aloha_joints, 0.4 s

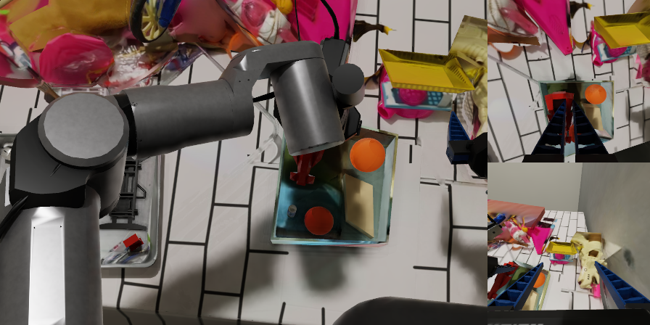R joints -5 -16 -4 -137 165 -78 93, 438 -230 236, 80 10 -59, 13 -99 1, 101. L joints -82 31 -82 -79 71 58 26, 449 -11 110, 25 -18 -95, -15 -98 15, 11. Camera 125 85 1005, 27 3 -96, 10 -100 0
[-1.427, 0.543, -1.425, -1.376, 1.233, 1.005, 0.456, 0.11, -0.086, -0.277, -0.076, -2.391, 2.875, -1.356, 1.621, 1.00]

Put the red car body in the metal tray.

[-1.393, 0.794, -1.547, -1.487, 1.201, 0.880, 0.331, 0.00, -0.086, -0.277, -0.076, -2.391, 2.875, -1.356, 1.621, 1.00]
